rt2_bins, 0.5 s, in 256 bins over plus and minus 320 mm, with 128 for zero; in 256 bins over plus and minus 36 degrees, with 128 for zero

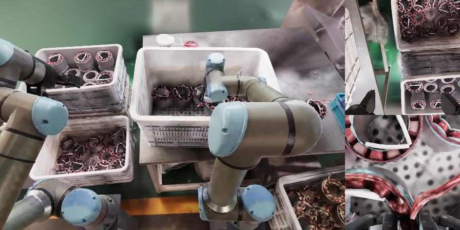R 504 -201 99, -1 0 -100, 26 97 0, 23. L 374 362 430, 47 -1 -88, 3 100 0, 88. Camera -124 -23 982, 54 1 -84, -2 -100 -2

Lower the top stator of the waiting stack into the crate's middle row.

0 128 128 120 128 128 128 255 128 128 128 128 128 128 0
